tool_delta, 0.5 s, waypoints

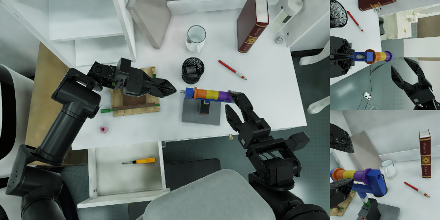R 203 723 181, -30 50 82, -6 84 -54, 52. L 27 774 227, 94 34 -10, -11 0 -99, 0. Camera 1003, 0 98 20, 100 0 0

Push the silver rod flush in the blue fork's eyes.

R500500500500500500501 L502500505
